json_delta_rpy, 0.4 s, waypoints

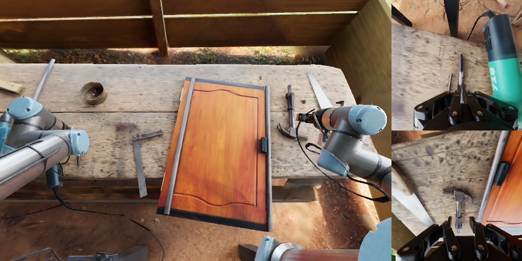R 554 -459 137, 49 -8 -87, 16 99 0, 49. L 496 508 17, 0 1 -100, -20 98 1, 7. Camera 173 1 820, 44 -2 -90, -1 -100 1

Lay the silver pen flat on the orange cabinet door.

{"right": {"position": {"x": 0.2, "y": -0.1, "z": 0.1}, "grip": 0.55}, "left": {"position": {"x": -0.9, "y": -0.4, "z": 30.8}, "rotation": {"roll": -0.3, "pitch": 0.4, "yaw": 0.1}, "grip": 0.00}}
